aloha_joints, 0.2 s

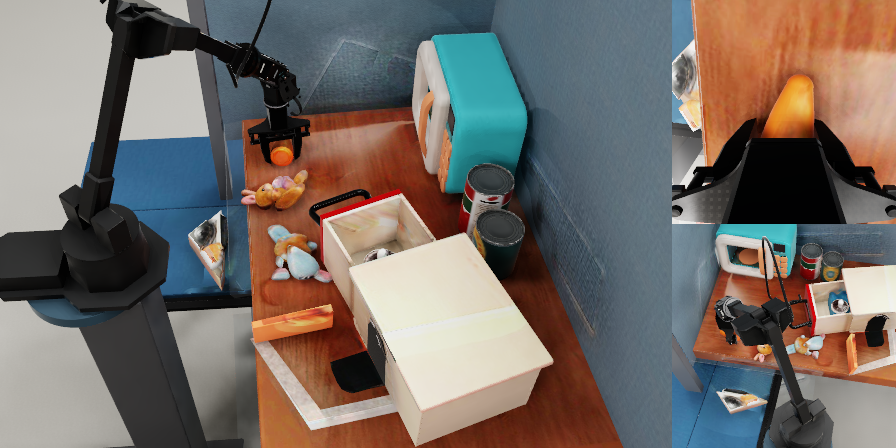R joints 47 28 15 -1 46 -51, 240 252 17, 2 1 -100, 99 15 2, 38. Camera 267 -642 810, 5 67 -74, 100 -7 0
[0.817, 0.495, 0.256, -0.010, 0.800, -0.897, 0.71]

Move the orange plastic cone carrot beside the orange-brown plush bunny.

[0.817, 0.495, 0.256, -0.010, 0.800, -0.897, 0.96]
